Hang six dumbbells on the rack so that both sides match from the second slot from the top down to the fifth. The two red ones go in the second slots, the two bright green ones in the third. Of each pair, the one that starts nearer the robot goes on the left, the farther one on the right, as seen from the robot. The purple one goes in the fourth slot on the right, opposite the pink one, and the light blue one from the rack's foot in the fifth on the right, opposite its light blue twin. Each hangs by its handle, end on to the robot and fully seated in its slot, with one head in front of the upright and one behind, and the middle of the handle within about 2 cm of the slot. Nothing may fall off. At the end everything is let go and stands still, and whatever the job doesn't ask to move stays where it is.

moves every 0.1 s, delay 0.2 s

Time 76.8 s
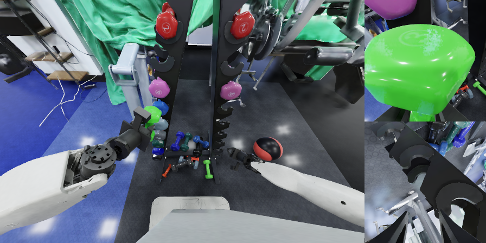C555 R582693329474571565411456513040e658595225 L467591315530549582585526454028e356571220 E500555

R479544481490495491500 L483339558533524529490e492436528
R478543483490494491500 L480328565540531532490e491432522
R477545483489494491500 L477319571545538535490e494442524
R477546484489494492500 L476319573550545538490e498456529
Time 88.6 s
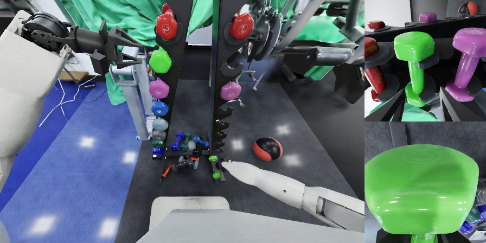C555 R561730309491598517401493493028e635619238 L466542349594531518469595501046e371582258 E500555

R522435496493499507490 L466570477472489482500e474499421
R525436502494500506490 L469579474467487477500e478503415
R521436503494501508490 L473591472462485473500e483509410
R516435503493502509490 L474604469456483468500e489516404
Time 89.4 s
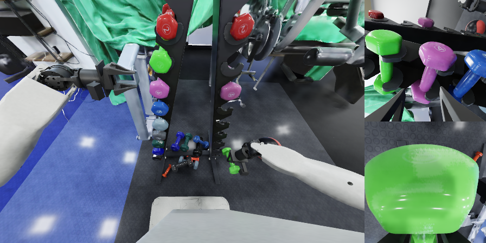C555 R574683308473596499404473500028e658591235 L456561342597515519491596473046e364587236 E500555

R507434514495506512490 L481655458434469448500e526553375
R505434514495506512490 L483664456430466445500e534557370
R503434516496507513490 L483672454427463443540e541558366
R501433517497507513490 L482679452424460441540e548557362
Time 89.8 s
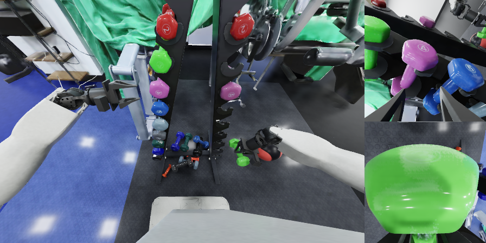C555 R578659313461592496408462511028e664578234 L456573339597503523507590456046e366593226 E500555

R500431519498507514490 L483686450421457440529e554557359
R499430521499507514490 L483694448419454439510e559557358
R498430522500507515490 L484701446417452438500e564554358
R497429522501507515490 L485705444415450439500e568549360
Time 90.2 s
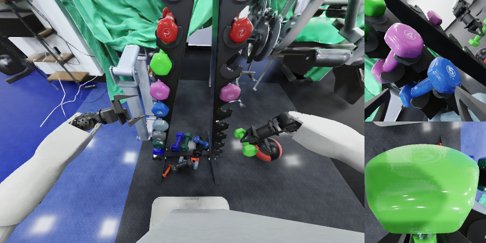C555 R578642319449586498416451523028e665573232 L454593336594490533530573439087e369607215 E500555

R497429524502507516490 L485707442414448440500e570543365
R497429526503507516490e504490499 L487706441415447442500e571537372
R496428527505507517490e503493501 L488703439416447446500e571531382
R493431525505506518490 L491699438418449450500e570526394
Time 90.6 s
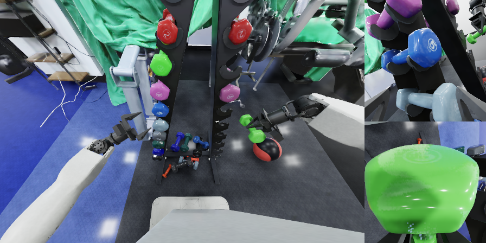C555 R578620327438579504425440529028e666567232 L453615333581480556559537428088e379619198 E500555

R492436521504504518490 L494691437422452456500e567522409
R493434524507502517490e500496508 L498677439428457462500e564520425
R492428528510502518490e499496511 L504652442439466471500e559517445
R491419530512501520490 L506619453453474480500e552517465
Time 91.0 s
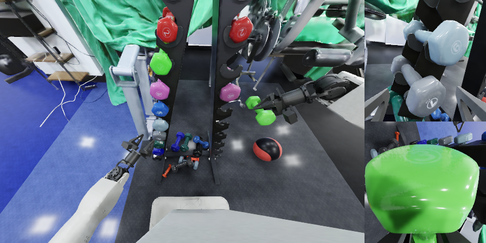C555 R577597336429569513437429530028e666565233 L449653325546497589585471455088e395626177 E500555

R486412529514499522490 L504590468466481487500e544518482
R483415526514498522490 L503569480476486491500
R477425522512496519490 L502564484480490493500
R472429520512494518490 L502567485481491494500
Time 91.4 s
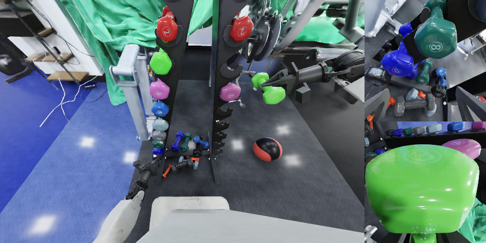C555 R576574347420556523448417520028e665565239 L451695308520542588578438512088e414631163 E500555

R465436517511494516490 L501566484485493495500e529518506
R461443513509495515490e480522539 L504562484488495496500e528517506
R466459507505497512490e483519530 L506548486493497497500
R472472503502498510490 L503536491496499499500
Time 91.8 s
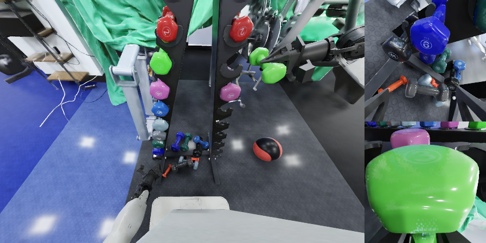C555 R566556355414544525456410506028e660571250 L450718303514559580571438534088e423636165 E500555

R485482500501498508490 L501519495
R495482500501498508490 L500509498
R499478499502499509490 L500504499
R499478499502499509490 L500504499
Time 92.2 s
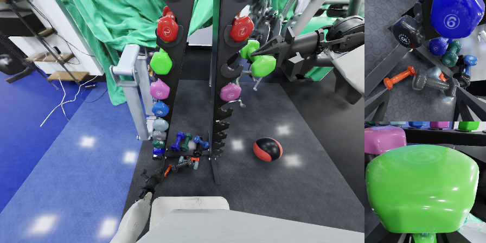C555 R557552356413542525458409504028e655575258 L452729300513563577569438539088e428638166 E500555

R499479499502499509490 L500504499
R499479499501498510490 L500504499
R499483499501498508490 L500504499
R500492500501499503490 L500503499
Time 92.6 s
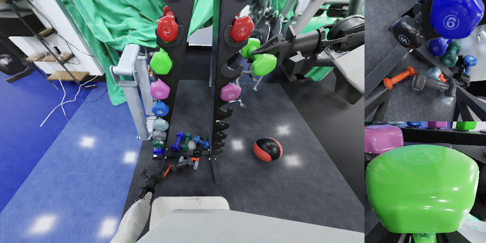C555 R557550356411539525461408503028e655575258 L452729300513563577569438538088e428638166 E500555

L500503499
L500503499
hold
hold
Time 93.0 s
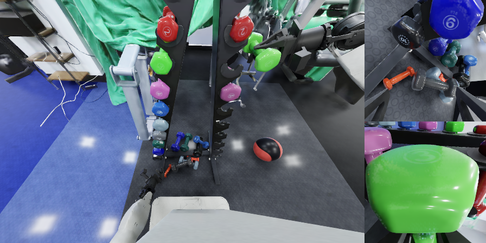C555 R556547356410535524464407502028e655575258 L452729300513563577569438538088e428638167 E500555

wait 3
R493500498501500502490
R486499497502500503490
R480501498
R474503498
R472503499
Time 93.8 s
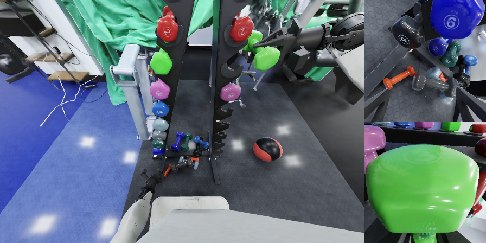C555 R554546356409532525467406501028e654576259 L452729300514563577569438538088e428638167 E500555

R474502500
R478502500
R480503500
R483507500
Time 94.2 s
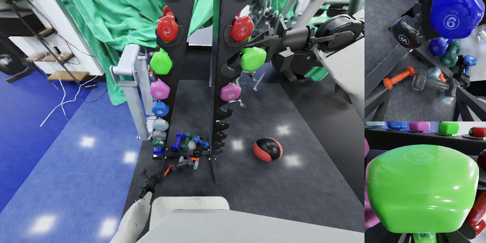C555 R544546356408531525468405501028e651579264 L452729300514563577569438538088e428638167 E500555

R484509500
R487511501
R489511501
R492512501
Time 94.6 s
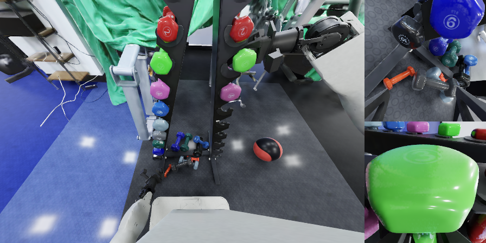C555 R538547356408532525468405501028e648581267 L452729300514563577569438538088e428638167 E500555

R493513500e494512501
R495513501e495512500
R496513501
R497513500
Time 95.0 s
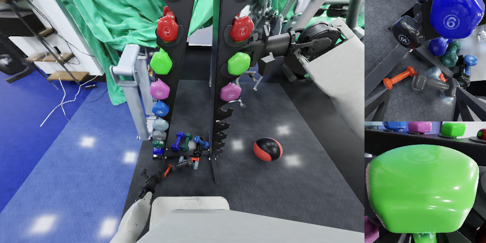C555 R536550356408532525468405500028e647583268 L452729300514563577569438538088e428638167 E500555

R499512500
R499512500
R500512501
R500514501
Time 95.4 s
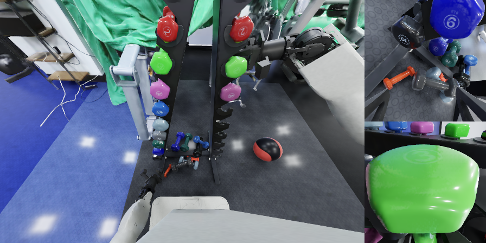C555 R535552356408531524468405501028e646585267 L452729300514563577569438538088e428638167 E500555

R500513501501501497490
R501513501501501496490
R501512501500501496490
R501512501500501497490
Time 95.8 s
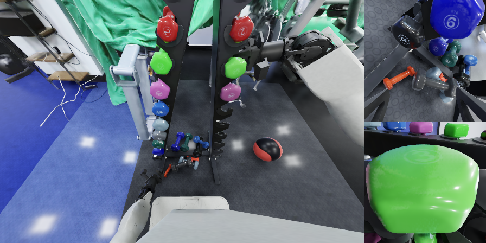C555 R535553356408529525470405500028e646586267 L452729300514563577569438538088e428638167 E500555

R501512501500501497490
R501512500500501496490
R501511501499500496490
R501511501499500497490
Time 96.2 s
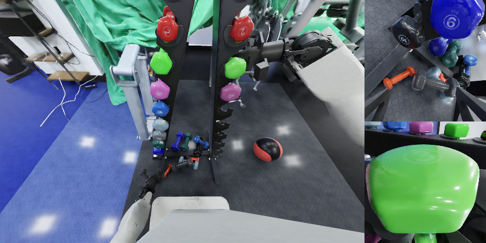C555 R535553356408529525470405500028e646586267 L452729300514563577569438538088e428638167 E500555

R501510501
R501510501
R501509501
R500508500500500498514
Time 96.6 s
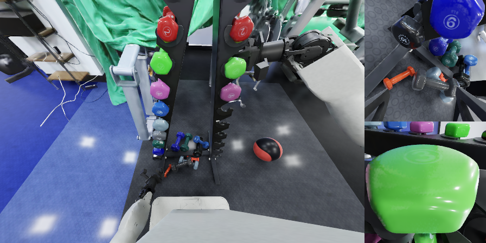C555 R535553356408530525469405500028e646586267 L452729300514563577569438538088e428638167 E500555

R500508500500500498514
R501507500500500498513
R500505500
R499505500
R499504500
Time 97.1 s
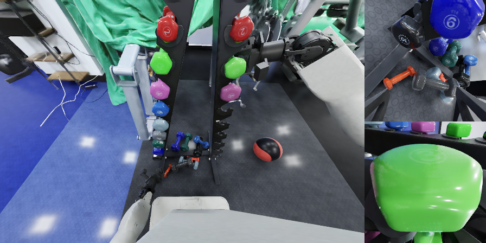C555 R535553356408530525468405499040e646586267 L452729300514563577569438538088e428638167 E500555

R500503500
R509499498
R518496495
R537491491499503500506
R552487489499505500506
R558494487500511499500
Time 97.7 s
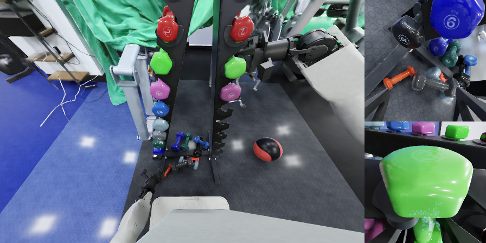C555 R539552355408530525468405499042e649584264 L452729300514563577569438538088e428638167 E500555

R559502487500516499500
R547511488499515499500e532465440
R541515490498513498500e526464445
R527514493498508498500e517474463
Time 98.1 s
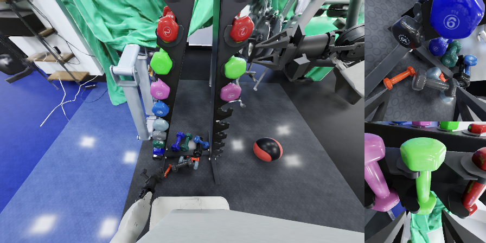C555 R556547351411529535470405502046e659574249 L452729300514563577569438538088e428638167 E500555

R515509496499504498500e509485480
R505505499
R499503500
hold
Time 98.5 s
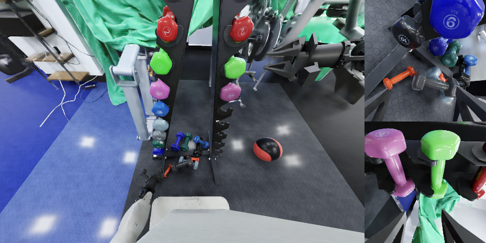C555 R565550349415531543468405506046e665566236 L452729300514563577569438538088e428638167 E500555

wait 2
B504495494
B507491488
B509487483
B511485481
B512484481
B512485481
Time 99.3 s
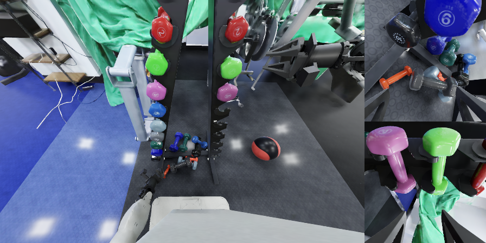C555 R566550348415531543468405506046e666566236 L453729300514563576569438538088e428638167 E500555

B512485482
B512485481
B512484481
B512484481
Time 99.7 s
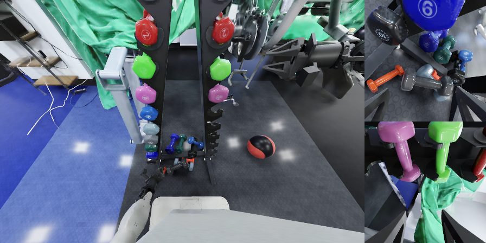C555 R571549348414531540468405505046e675565240 L459728296511563577567438541088e440637162 E500555

B513484481
B513484481
B513485482
B512485482
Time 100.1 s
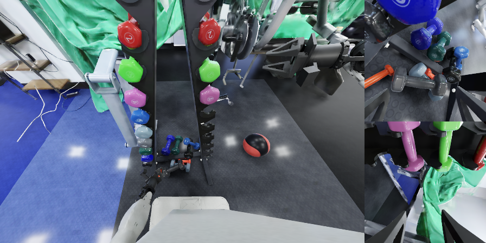C555 R568550346415531542468405506046e669566235 L456729297513563577569438539088e433638164 E500555

B512485482
B512485481
B512484481
B513484481
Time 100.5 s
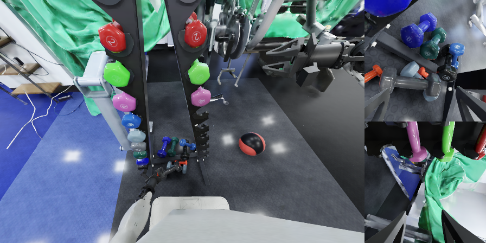C555 R573553346415531542468405506046e674569235 L461732297513563577568438539088e438641164 E500555

B513484481
B513485481
B512485481
B512485481
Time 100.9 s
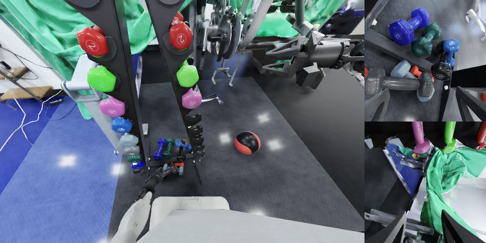C554 R570548347416531544468405506046e669563234 L457727301515563576569438537088e431636168 E500555

B512485481
B512485481
B512485481
B512484481
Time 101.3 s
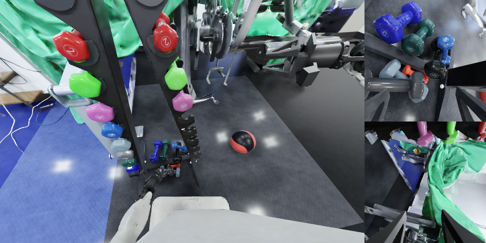C555 R573550345415531542468405506046e673566233 L460729296513563577569438539088e436638163 E500555

B513484482
B513484482
B513485481
B513485481
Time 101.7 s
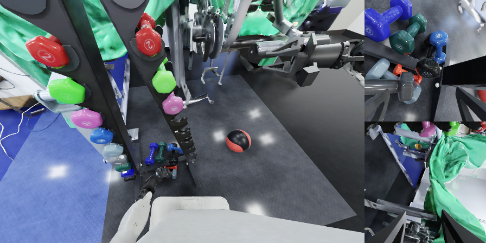C556 R570549344415531543468405506046e671565232 L458728295513563577569438539088e434637162 E500555

B512485481
B512485481
B512485481
B512485482
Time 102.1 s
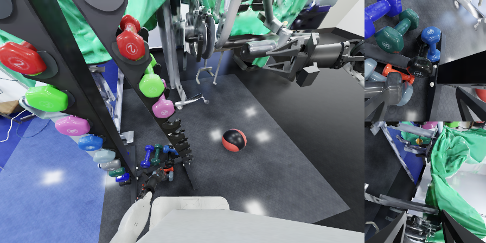C555 R568546348414531541468405505046e670562238 L456726298512563577568438539088e434634165 E500555

B513485482
B513485481
B510489487
B507493492
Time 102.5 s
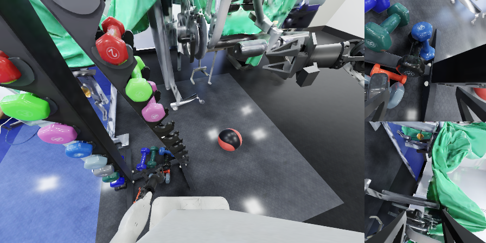C555 R568550348415531542468405506046e669566237 L455729298513563577568438539088e433638165 E500555

B504496497
hold
hold
hold
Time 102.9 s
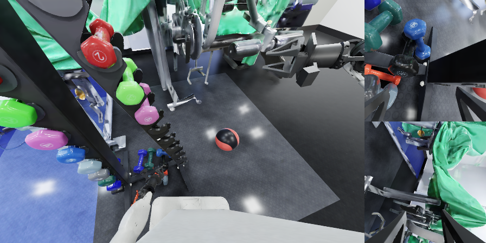C555 R569552347415531543468405506046e669568235 L456731299514563577569438538088e432640166 E500555

hold
L495505505
L490508511
L482515522501500501500
L475517531
L472520536501500502500
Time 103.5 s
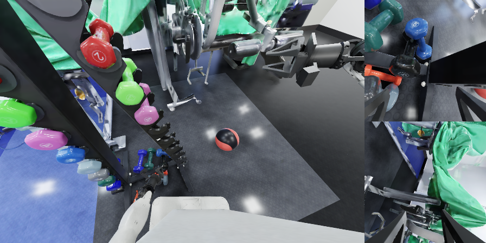C555 R569552347415531543468405506046e669568235 L454734300514563576569438538088e432641168 E500555

L473520538501500503500
L478521539
L482522540500500500500
L488522540500500498500
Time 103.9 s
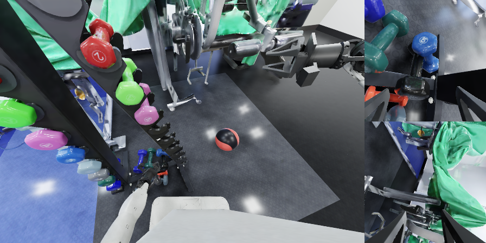C555 R569552347415531543468405506046e669568235 L445742313513563577570439538088e431646181 E500555

L495522541499500498500
L501517534e515511538
L508511527e516509529
L510505515
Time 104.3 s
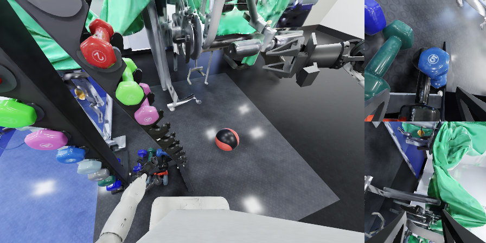C555 R569552347415531543468405506046e669568235 L439751326513564576570440539088e432650197 E500555

L504504504
L500503498
L500503498
L499503498
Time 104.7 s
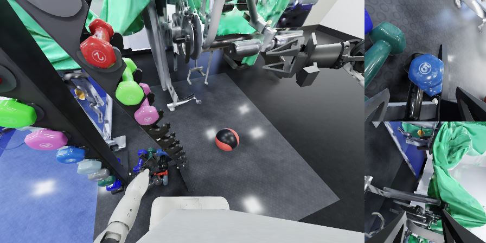C555 R569552347415531543468405506046e669568235 L442752333514563577569438538088e436652204 E500555

L499502498
L500502499
L500502499
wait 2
L502506504500500499500
L505510508499501498500
L507515513
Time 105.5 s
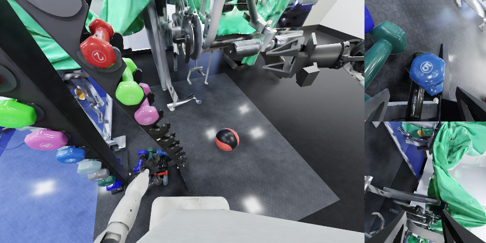C555 R569552347415531543468405506046e669568235 L441753332514563576569438538088e436652205 E500555

L510511523500502497500
L512510527502502496500
L510512527503502496500
L507513524503503496500
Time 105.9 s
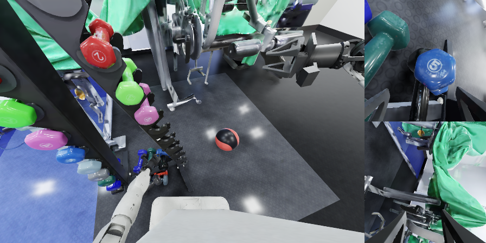C555 R569552347415531543468405506046e669568235 L443759334517564575568437538088e438652212 E500555

L507512521504503495500
L505508520505503495500
L505506519505503496500
L505504516505502497500
